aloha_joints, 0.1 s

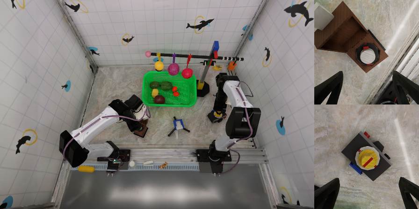R joints -4 93 75 -76 11 106, 264 -357 126, -8 -19 -98, -94 35 0, 78. L joints -41 70 58 -70 4 23, 156 156 133, 7 -15 -99, -89 -45 0, 65. Camera -177 1 945, 50 4 -87, 1 -100 -4
[-0.713, 1.215, 1.007, -1.215, 0.072, 0.404, 0.68, -0.066, 1.615, 1.310, -1.331, 0.190, 1.858, 0.81]

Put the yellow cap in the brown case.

[-0.713, 1.215, 1.007, -1.215, 0.072, 0.404, 0.67, -0.075, 1.615, 1.269, -1.286, 0.190, 1.849, 0.73]
